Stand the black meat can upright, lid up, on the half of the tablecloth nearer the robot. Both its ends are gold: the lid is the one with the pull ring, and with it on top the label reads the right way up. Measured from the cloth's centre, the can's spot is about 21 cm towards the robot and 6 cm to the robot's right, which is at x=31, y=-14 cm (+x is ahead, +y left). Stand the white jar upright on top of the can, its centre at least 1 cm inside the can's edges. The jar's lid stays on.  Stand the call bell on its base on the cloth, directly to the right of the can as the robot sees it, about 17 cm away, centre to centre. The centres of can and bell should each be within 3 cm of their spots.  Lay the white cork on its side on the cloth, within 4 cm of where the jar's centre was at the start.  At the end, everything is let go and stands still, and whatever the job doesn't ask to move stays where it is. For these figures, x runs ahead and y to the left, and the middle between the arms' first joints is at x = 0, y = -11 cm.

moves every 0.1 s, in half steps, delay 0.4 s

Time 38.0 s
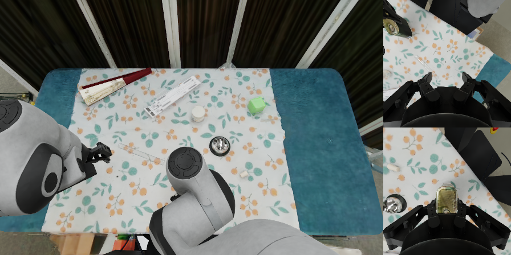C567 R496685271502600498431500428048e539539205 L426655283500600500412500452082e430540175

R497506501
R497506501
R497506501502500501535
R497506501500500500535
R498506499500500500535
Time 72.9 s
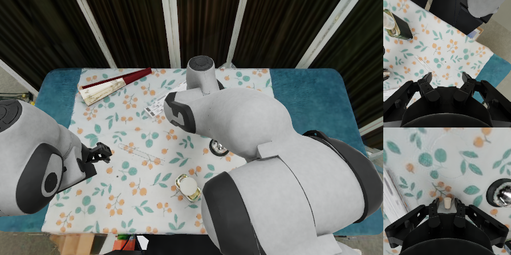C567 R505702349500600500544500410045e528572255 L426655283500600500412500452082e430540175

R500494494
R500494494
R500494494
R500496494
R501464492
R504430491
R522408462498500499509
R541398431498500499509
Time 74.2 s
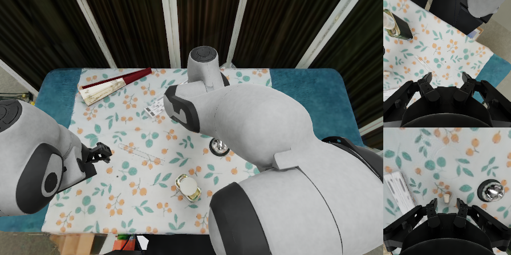C567 R508688345500600501543501410057e531563248 L426655283500600500412500452082e430540175

R543490431504494502512
R544490434506494502512
R542488439506494502500
R533490457506494502500
R527490466506494502507
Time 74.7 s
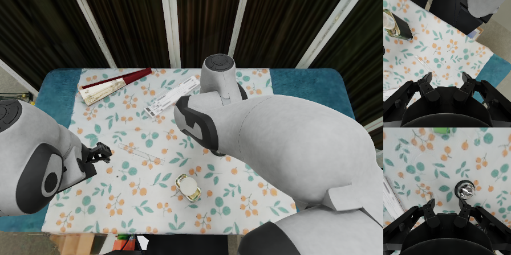C567 R517684330501600498541498409074e536553237 L426655283500600501412500452082e430540175

R522492472506494502507
R521494476504494502500
R521496480504494502500
R519496484504494502500
R518496488506494502500
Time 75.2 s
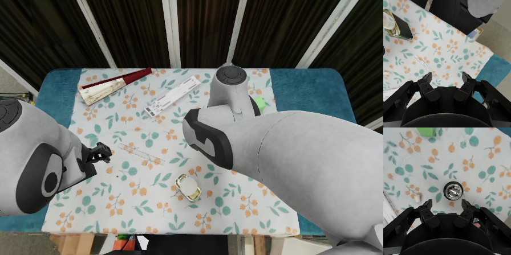C567 R522682321501600498542498409085e539548231 L426655283500600501412500452082e430540175

R518496488506494502500
R518496488506494502500
R515498491504496502500
R512498496504496502500
R508498501504494502500
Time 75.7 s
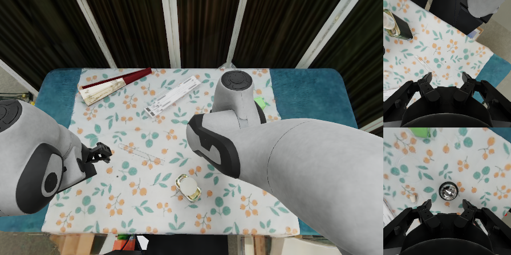C567 R524682317501600498542498409085e540546228 L426655283500600501412500452082e430540175

R507500505506494502500
R507500505506494502500
R507500505504494502500
R505500504
hold
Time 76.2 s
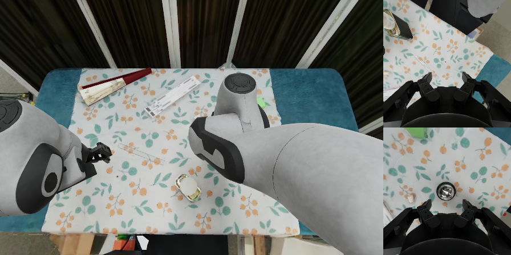C567 R525681315500600498542498409085e541545226 L426655283500600501412500452082e430540175

hold
hold
R496500498
hold
hold
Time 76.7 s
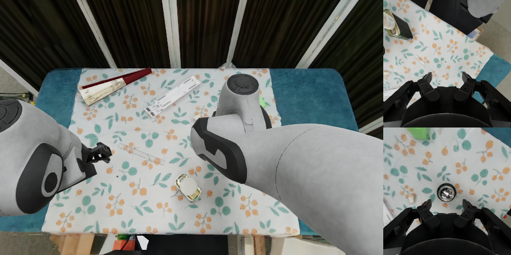C567 R527681316500600500544500410085e541545226 L426655283500600501412500452082e430540175

hold
hold
R500524500
R502548501
R501568503
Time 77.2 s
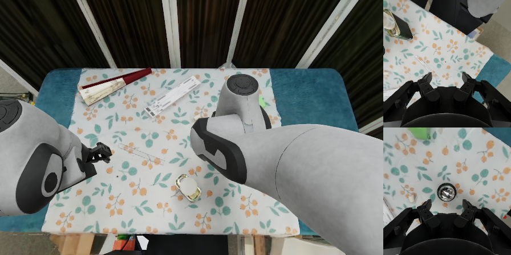C567 R526681316500600500544500410085e541545226 L426655283500600501412500452082e430540175

R502578505
R501578509
R498560510
R497550512
R495542513
R497538514
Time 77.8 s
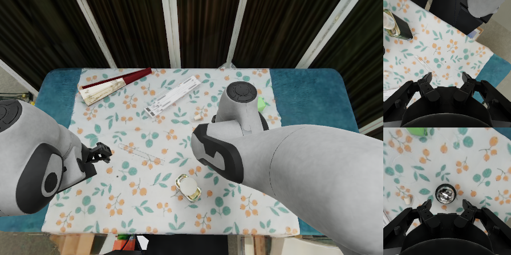C567 R527689315500600500544500410085e541547229 L426655283500600501412500452082e430540175

R497538514
R497538514
R496536516
R494536515
R494534515
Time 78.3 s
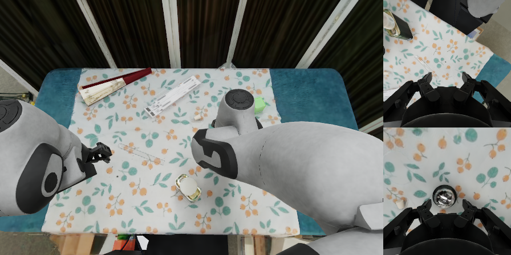C567 R527695314500600500544500410085e539550234 L426655283500600501412500452082e430540175

R493528517
R495524517
R495518517
R495516517
R495516517
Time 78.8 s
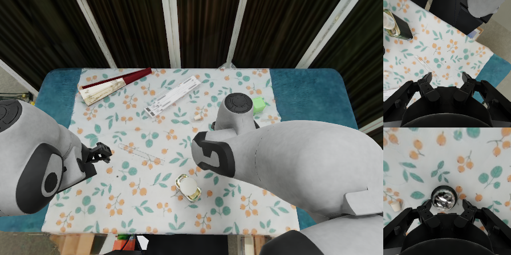C567 R527698314500600500544500410085e539551236 L426655283500600501412500452082e430540175

R495516517
R496516516
R497512512
R499508508
hold
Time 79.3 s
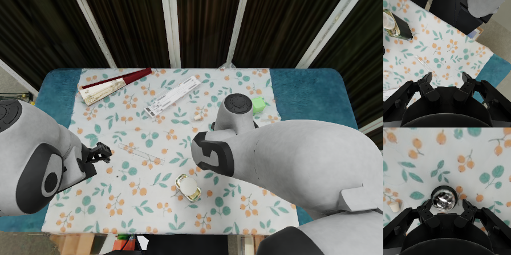C567 R527699315500600500544500410085e539552237 L426655283500600501412500452082e430540175

hold
R499496497
R500494496
R500494496
R500496496
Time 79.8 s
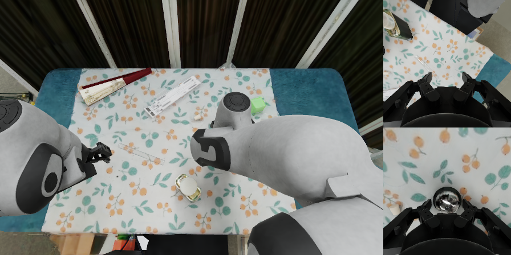C567 R527701317500600500544500410085e538554240 L426655283500600501412500452082e430540175

R500494496
R500496496
R500496496
R500496496
R500496496
R502496496
R502496494
R502496494
R500498494
R500498494
R502500494
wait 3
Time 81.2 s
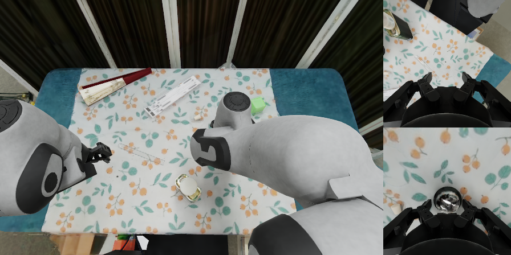C567 R527700317500600500544500410085e538554239 L426655283500600500412500452082e430540175

hold
hold
R500500500500500500460
R500500500500500500460
R500500500500500500460
R500500500500500500460
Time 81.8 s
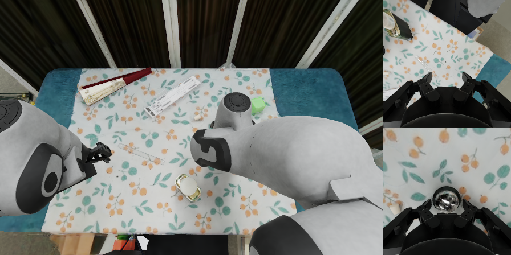C567 R527700316500600500544500410085e538553239 L426655283500600500412500452082e430540175

R500500500500502500460
R500502500500500500460
R499500502500500500460
R499500502
hold
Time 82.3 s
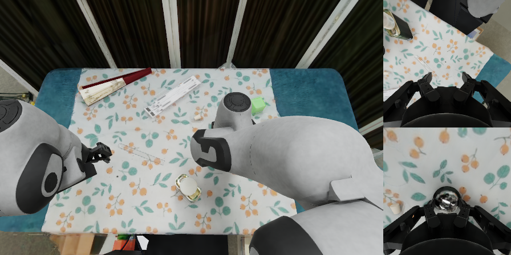C567 R527700316500600500544500410062e538553238 L426655283500600500412500452082e430540175

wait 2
R503478488
R508456475
R516454446
R522460420
R528472406
R530482396
R531486398
R530488406507500499490
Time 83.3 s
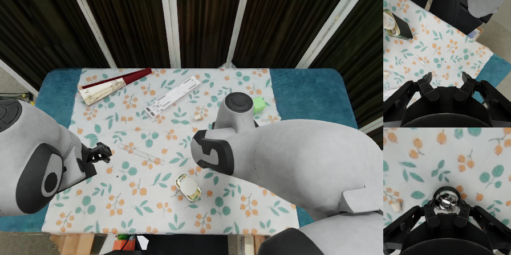C567 R528696312499600499544500410062e540550234 L426655283500600500412500452082e430540175

R532488407507498499490
R532486407509498499490
R530486411509498499490
R529486413509498499490
R528486421509498499490
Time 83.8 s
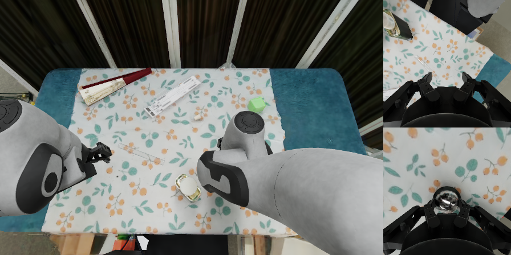C567 R532695293499600496543497410062e543544224 L426655283500600500412500452082e430540175

R526488431509498499490
R522488446509498499490
R515500467509498499490
R511510485509498499490
R508518497507498499490
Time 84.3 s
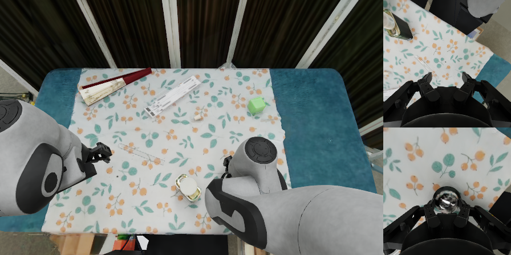C567 R536695277499600496543497410062e545540214 L426655283500600500412500452082e430540175

R507518503507498499490
R506522507505498498490
R504526510
R504526510
R504526512
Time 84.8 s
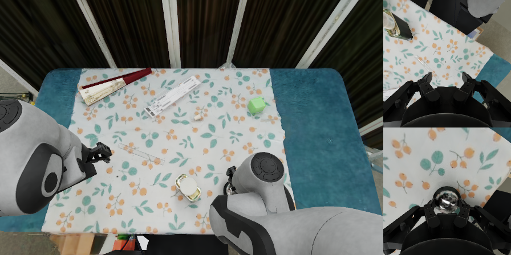C567 R538696271499600498543498410062e547539211 L426655283500600500412500452082e430540175

R504528512
R503522514
R501518513
R500512515
R499510517
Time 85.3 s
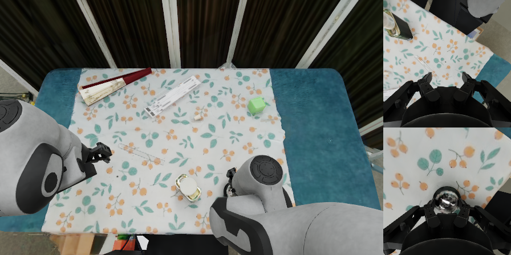C567 R538698270500600498543498410062e546540213 L426655283500600500412500452082e430540175

R499508517
R499508517
R500508515
R500508511
R499506508
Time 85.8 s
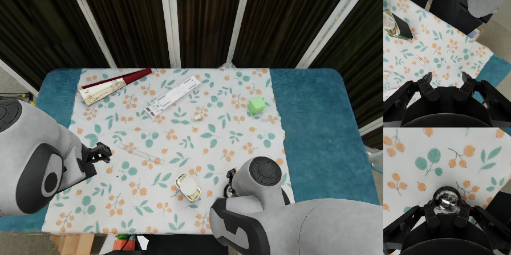C567 R538699271500600498543498410062e545541215 L426655283500600500412500452082e430540175

R500502504
hold
hold
hold
hold
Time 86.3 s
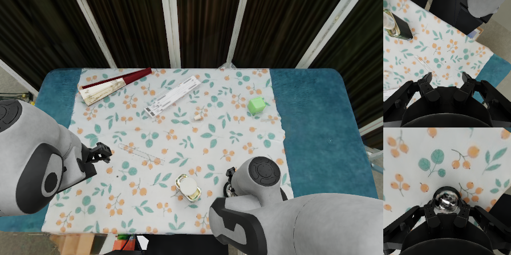C567 R538700272500600500544500410063e545542217 L426655283500600500412500452082e430540175

R501500498500502500520
R501500498500502500520
R501500498500500500520
R501500498500500500514
R498498499500500500505
hold
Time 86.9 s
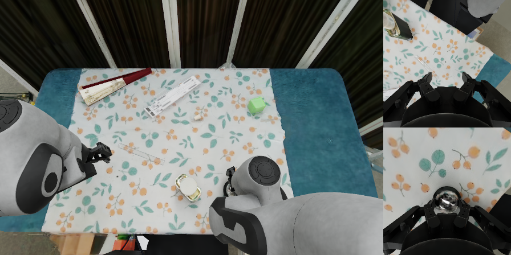C567 R538700273500600500544500410069e545542218 L426655283500600500412500452082e430540175

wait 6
R498470499
R498444499
R499406497
R500374494
R503354493
R506344490
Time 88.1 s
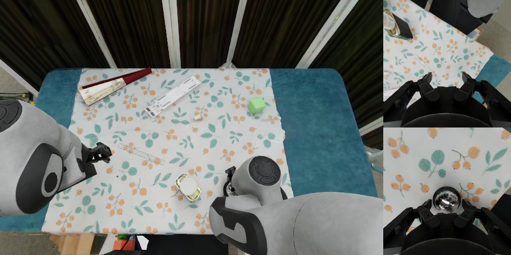C567 R538699273500600500545500410083e546541213 L426655283500600500412500452082e430540175

R510358487
R511378485
R513420484
R513454484
R513480484497504497500
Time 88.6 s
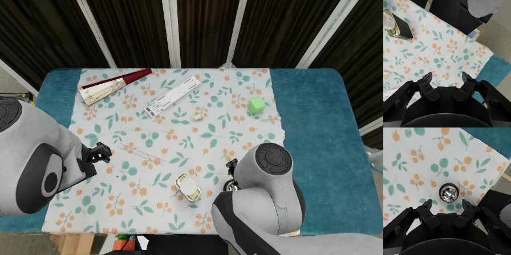C567 R537678274499600500546500411083e551538192 L426655283500600500412500452082e430540175

R513494484495504496500
R513500484495504496500
R512500486495504496500
R511498489497504497500
R507496492
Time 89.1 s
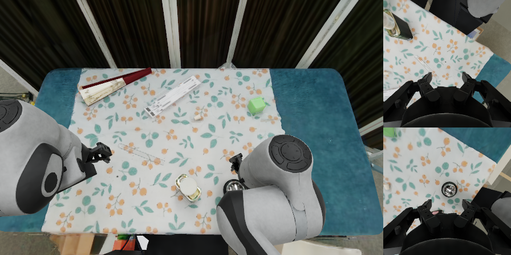C567 R537668274498600502546503411083e555539178 L426655283500600500412500452082e430540175

R504496495
R501496498
R501498498
hold
hold
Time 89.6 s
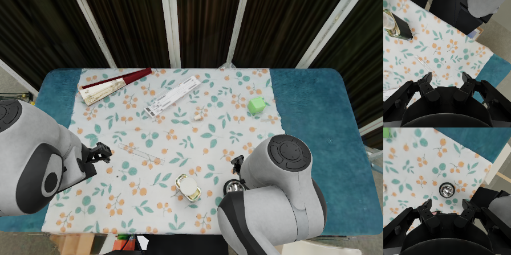C567 R538668273500600499544500410083e555539177 L426655283500600500412500452082e430540175

hold
hold
hold
hold
hold
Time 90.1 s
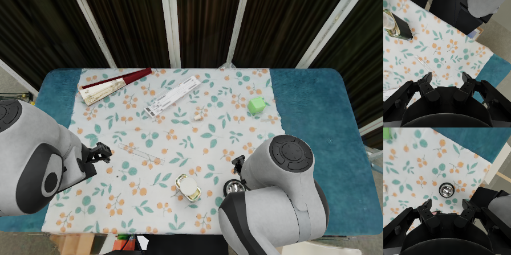C567 R538668272500600500544500410083e555539176 L426655283500600500412500452082e430540175

hold
hold
hold
hold
hold
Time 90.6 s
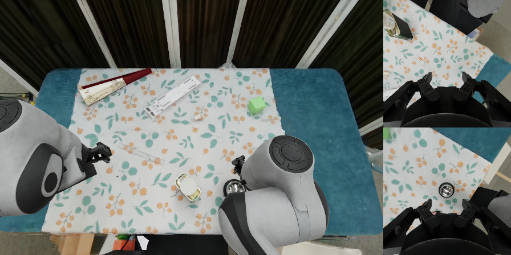C567 R539668272500600499544500410083e555539176 L426655283500600500412500452082e430540175

hold
hold
hold
hold
hold
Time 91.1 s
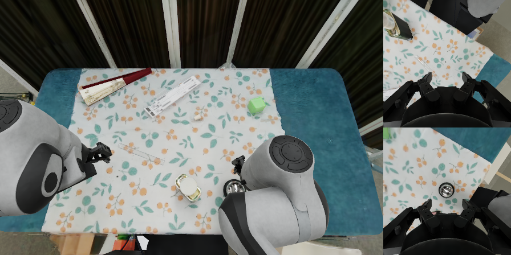C567 R539668272500600499544500410083e555539176 L426655283500600500412500452082e430540175

done
